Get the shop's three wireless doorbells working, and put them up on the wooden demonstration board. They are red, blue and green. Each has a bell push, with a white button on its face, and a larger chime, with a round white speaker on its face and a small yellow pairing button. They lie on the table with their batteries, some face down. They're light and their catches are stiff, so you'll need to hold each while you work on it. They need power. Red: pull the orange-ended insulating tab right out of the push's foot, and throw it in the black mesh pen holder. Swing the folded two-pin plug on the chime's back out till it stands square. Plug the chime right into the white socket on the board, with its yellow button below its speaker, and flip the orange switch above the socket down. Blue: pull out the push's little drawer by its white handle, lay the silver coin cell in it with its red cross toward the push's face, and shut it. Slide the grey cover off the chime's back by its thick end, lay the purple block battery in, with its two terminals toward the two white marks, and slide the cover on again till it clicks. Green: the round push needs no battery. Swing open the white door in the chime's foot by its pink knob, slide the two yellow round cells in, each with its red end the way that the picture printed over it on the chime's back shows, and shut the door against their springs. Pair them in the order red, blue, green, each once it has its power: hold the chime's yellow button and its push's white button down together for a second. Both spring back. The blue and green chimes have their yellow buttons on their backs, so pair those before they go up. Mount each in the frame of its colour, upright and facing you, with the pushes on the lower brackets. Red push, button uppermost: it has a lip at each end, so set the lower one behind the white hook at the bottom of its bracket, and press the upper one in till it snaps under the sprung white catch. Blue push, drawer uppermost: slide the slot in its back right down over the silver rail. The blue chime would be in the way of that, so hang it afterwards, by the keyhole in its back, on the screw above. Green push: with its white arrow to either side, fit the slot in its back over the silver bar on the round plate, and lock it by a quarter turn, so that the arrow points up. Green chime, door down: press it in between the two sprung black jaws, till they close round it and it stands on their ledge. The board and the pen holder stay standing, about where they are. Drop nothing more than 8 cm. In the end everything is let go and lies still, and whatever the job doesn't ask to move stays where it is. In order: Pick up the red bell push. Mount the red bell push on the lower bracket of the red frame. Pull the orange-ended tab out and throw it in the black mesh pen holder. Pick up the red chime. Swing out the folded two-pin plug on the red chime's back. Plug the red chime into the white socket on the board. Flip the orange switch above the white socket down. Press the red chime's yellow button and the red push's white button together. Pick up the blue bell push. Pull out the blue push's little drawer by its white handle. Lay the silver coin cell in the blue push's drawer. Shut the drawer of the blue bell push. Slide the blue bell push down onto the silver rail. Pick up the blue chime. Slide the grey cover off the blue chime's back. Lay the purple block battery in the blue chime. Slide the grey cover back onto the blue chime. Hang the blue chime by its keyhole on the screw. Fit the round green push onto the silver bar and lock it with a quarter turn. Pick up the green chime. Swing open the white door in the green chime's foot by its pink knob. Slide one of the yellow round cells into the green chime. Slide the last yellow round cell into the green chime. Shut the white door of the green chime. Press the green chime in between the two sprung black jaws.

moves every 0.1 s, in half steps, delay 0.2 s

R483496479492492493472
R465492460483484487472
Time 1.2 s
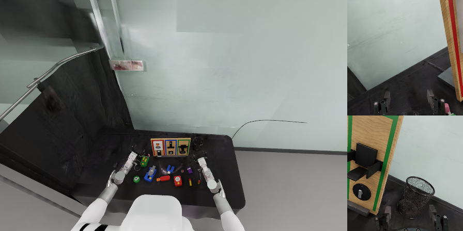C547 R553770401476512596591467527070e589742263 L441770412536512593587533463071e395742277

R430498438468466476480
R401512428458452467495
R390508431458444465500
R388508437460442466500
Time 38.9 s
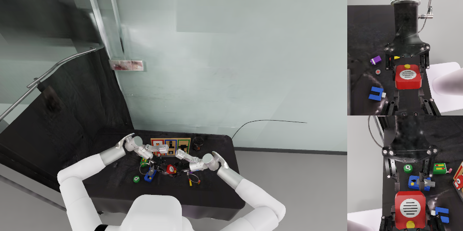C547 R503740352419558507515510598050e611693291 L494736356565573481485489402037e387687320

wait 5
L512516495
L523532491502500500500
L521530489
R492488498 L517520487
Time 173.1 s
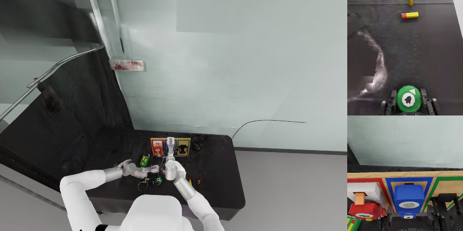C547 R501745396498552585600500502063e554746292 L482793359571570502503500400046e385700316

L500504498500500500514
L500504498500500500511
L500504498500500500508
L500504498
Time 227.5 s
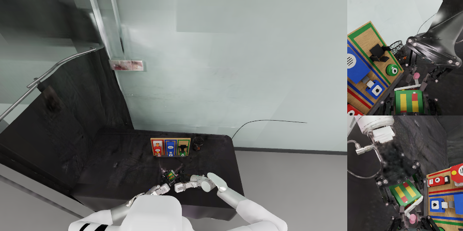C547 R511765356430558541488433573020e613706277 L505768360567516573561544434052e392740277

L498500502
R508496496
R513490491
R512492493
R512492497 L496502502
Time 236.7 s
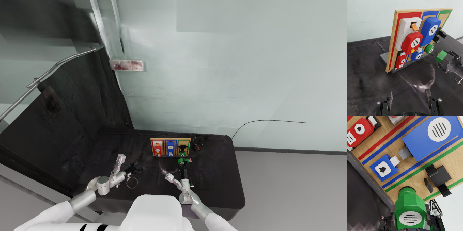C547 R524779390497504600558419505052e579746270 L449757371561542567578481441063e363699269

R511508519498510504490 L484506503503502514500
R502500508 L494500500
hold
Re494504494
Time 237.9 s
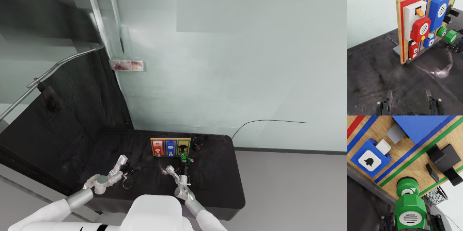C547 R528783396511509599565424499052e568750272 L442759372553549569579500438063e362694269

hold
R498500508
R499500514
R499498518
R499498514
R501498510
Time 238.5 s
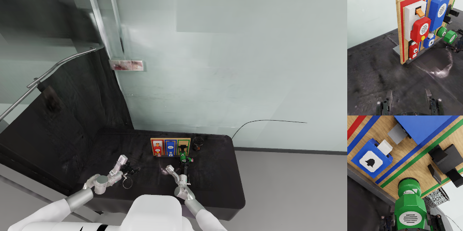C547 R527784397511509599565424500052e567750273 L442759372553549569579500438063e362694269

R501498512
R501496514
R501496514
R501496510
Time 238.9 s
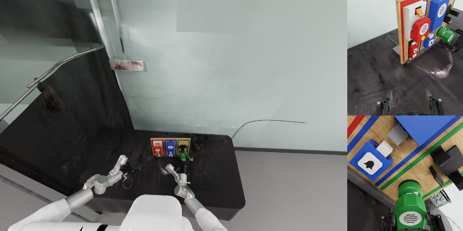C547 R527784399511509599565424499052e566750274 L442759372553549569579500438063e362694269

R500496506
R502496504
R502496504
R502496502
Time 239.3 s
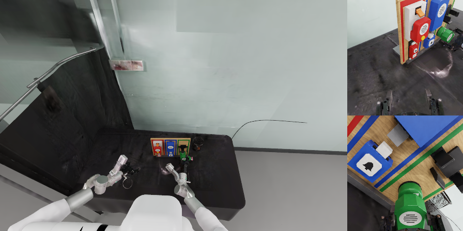C547 R527784400511509599565424499052e566750275 L442759372553549569579500438063e362693269

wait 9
R501498478 L512478503502500500460
R501498454 L522454505502500498460
R497494446499498512490 L554430525506502496460
R493484452497496524490 L579422541510504495467
R490452465499496544490 L603418552513504491479
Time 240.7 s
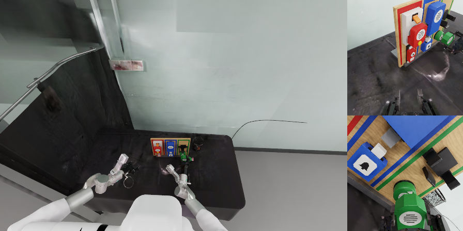C547 R528781396511507599566425498052e568750272 L446755372554549568579499438027e363695270

R488432471500496560490 L606422556513504489493
R489418481500496566490 L612430555511504489500
R491420489498496566490 L610436559511504491500
R490420499498498562490 L614442557509506491500
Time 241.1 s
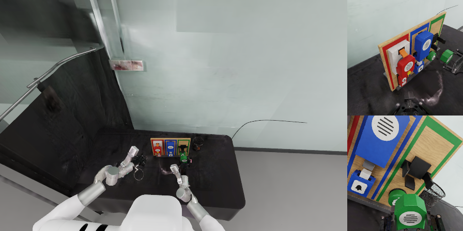C547 R526769390506510599588452500052e572750263 L464742381558543569577500436000e371715278

R488424507496500560490 L612448559509504491500
R489448513497498542490 L612452559511504491500
R495472518499498522490 L614458557509506491500
R497496510498500508490 L614466559509504491500
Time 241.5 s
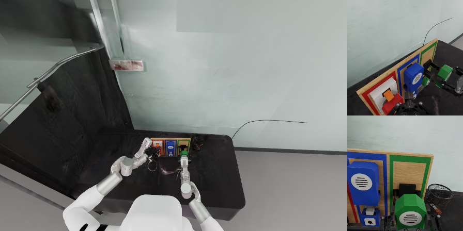C547 R524753391499513599600493501052e570751260 L486732392562536570575501434000e388728295

R494500502 L614470559510504493500
R494508498 L612482555508504494500
R494506498 L608490553508504494500
R494506498 L578506537506504496500
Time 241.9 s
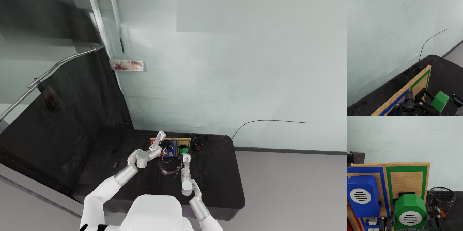C547 R525750393499513599600500501052e568752261 L508726403565528570573501432000e405731308

R494506498 L547514521
R494506498 L517512511
R496506498 L508502503
R496504498 L502496502
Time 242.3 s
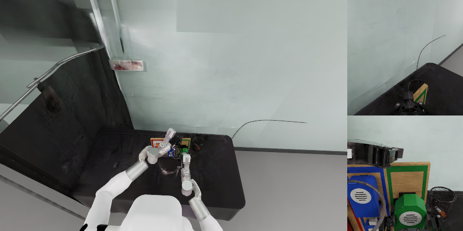C547 R524750393499513599600500501052e568752261 L521728410568524570572502430000e416731315

L502496502
hold
hold
hold
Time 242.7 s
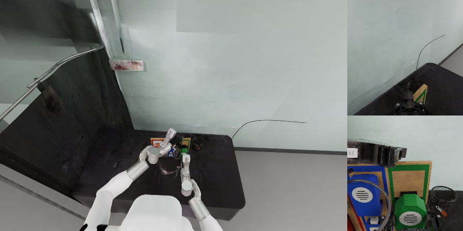C547 R524751393498513599600500502052e568752261 L522728410568524570572502430000e417731315

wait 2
L498510502
L498520502
R501498512 L500522500
R501496524 L500518500
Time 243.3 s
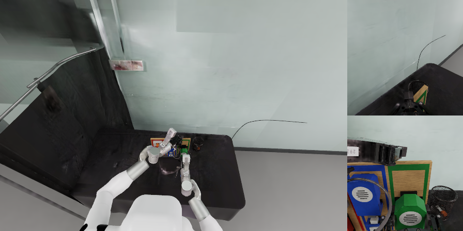C547 R524751393498514599600500502052e568752261 L522728411567524570572502430000e417731315

R500492534 L500512500
R502492534 L500512498
R503494522 L500508498
R501494520 L500508498
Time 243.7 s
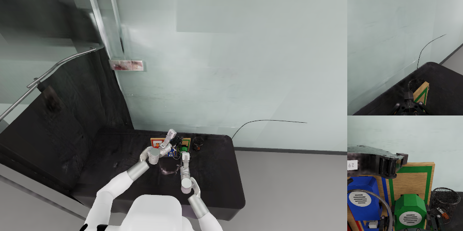C547 R523751397498514599600500502052e567752264 L522731411567524570572502430000e417731315

R503492522 L500508498
R503494522 L500508498
R503496518 L500508498
R503496516 L500508498
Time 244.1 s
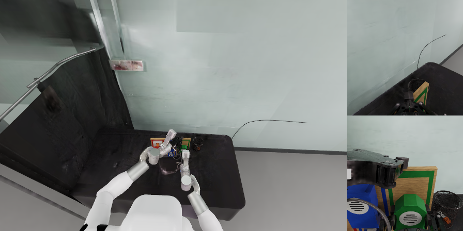C547 R523751400498514599600500502052e566752267 L522731411567523570572502430000e417731315

R503498518 L500508498
R503498514 L500506498
R502500508 L500506498
R500502504 L500506498
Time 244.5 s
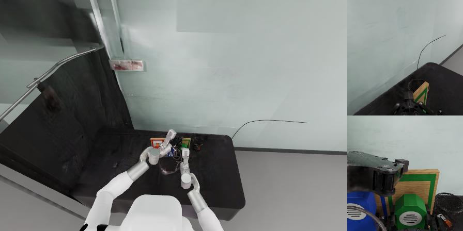C547 R523751403498514599600500502052e565752269 L522731411567523570572502430000e417731314

L500506498
L500506498
L500506498
L500506498
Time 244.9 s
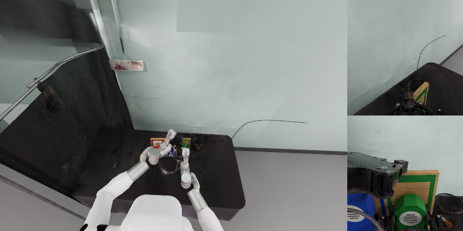C547 R523751404499513599600500501052e565752270 L522731411567523570572502430000e417731314

L500506498
L500506498
L500506498
L500506498
L500506498
L500506498
L500506498
L500506498
L500506498
R502502502498498500514 L500506498
R502502502498498500510 L500506498
R502500502500500500507 L500506498
R502498502 L500506498
L500506498
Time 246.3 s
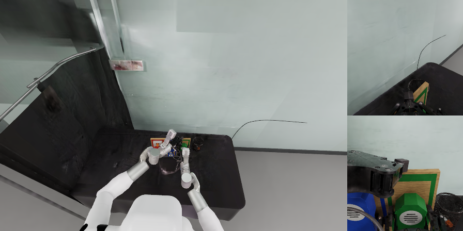C547 R523751404498514599600500502060e565752270 L522731411567523570572502430000e417731314

L500506498
R501498488 L500498498
R501496478 L500490498
R502498462 L500476500
R501498450 L498462502
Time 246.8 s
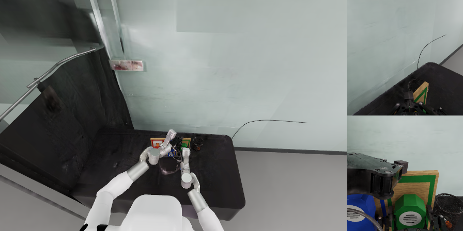C547 R524750403498513599600500502061e565752269 L522731410568524570572502430000e417731314

R511496445494494498500 L477462491
R517494447490488497500 L457466479502498498500
R546502435482478495500 L422496465498496502500
R563518420473466492500 L401510456496494502500
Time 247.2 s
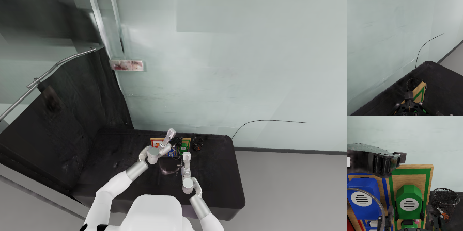C547 R525749394495516599600499505061e571750262 L520728408568526569571501430000e414731314

R583526417473462488500 L389522455496492504500
R583532421473460488500 L391524455496494504500
R584538427473462488500 L393528455494494504500
R582540431475462488500 L393530457494494504500
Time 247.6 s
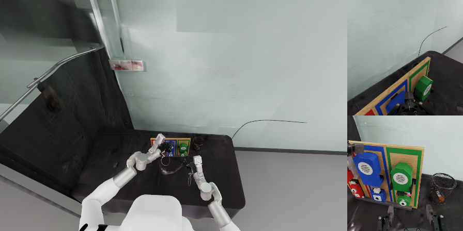C547 R536752378472534590595499530061e591739250 L501733399565531569573500431000e399732303

R561532452481472491500 L395532454494494506500
R546526469488484493500 L395534456494494506500
R519514485494494498500 L397536456496496506500
R510508495 L395538456496494506500
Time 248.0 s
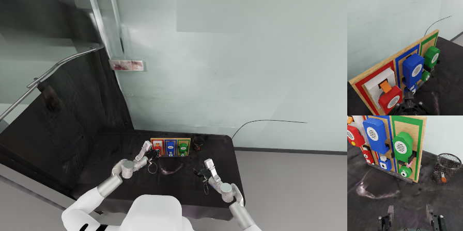C547 R548758367454548575585499552061e608721244 L480742389561538569575499434000e383727289

L395540456494494506500
L397540456495496508500
L399538458495496508500
L405538460495494508500
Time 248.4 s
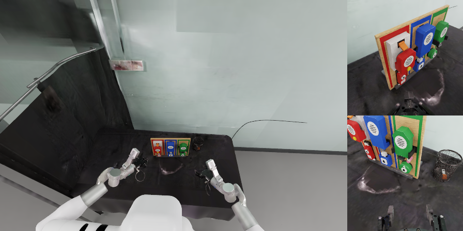C547 R550759365453549573584500554061e609718244 L460752379558544569577499436000e370714275

L432526472496496506500e477424479
L457516483
L482500495
L494494502
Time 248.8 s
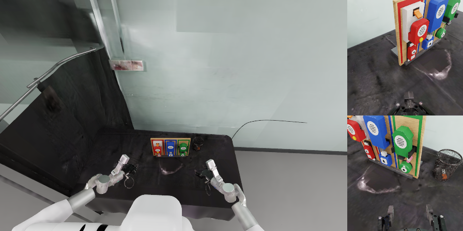C547 R550759365454550573584500554061e609718244 L444760372554549568579499438000e363697269

L502486508
L502484508
L502484508
L502484508
L504490506
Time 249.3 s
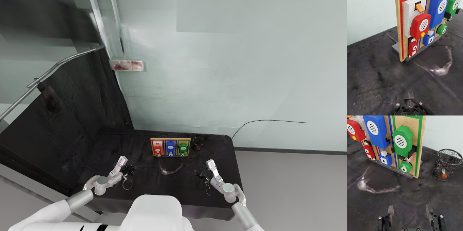C547 R550760365454550573584500553061e609718244 L442761371553550568579499439000e362694269

L502492504
L502496502
hold
hold
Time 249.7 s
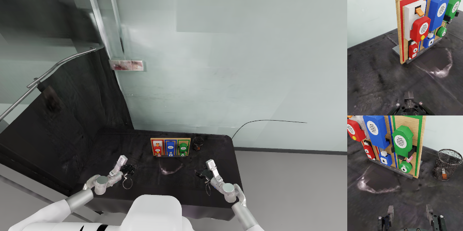C547 R550760365454550573584500553061e609718244 L442760371554549569579500438000e362694269

hold
hold
hold
hold
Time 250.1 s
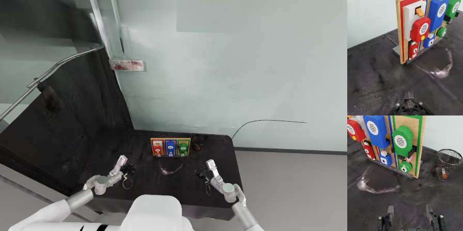C547 R550760365454550573584500553061e609718244 L442759371554549569579500439000e362694269

hold
hold
hold
hold
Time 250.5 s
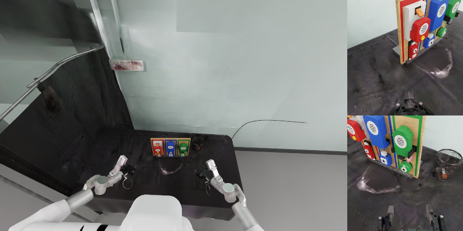C547 R550760365454550573584500553061e609718244 L442759371554549569579500439000e362694269

hold
hold
hold
hold
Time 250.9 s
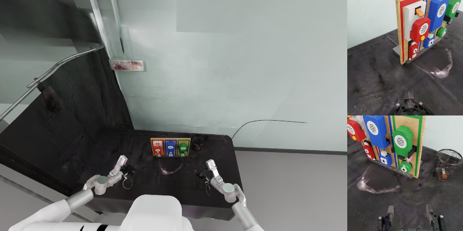C547 R550760365454550573584500553061e609718244 L442759371554549569579500439000e362694269

done
